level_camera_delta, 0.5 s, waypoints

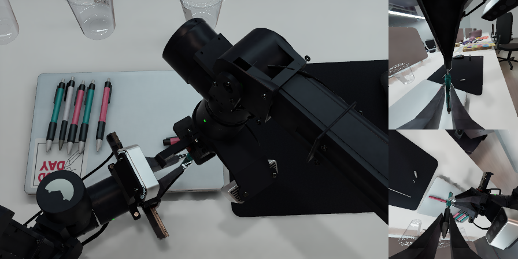R -8 682 310, -24 97 7, -79 -15 -59, 13. L -34 744 311, 87 4 49, 47 19 -86, 9. Camera 849, -2 90 44, 100 2 0

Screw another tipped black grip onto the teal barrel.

R497512501500501500487 L500500500500500500491
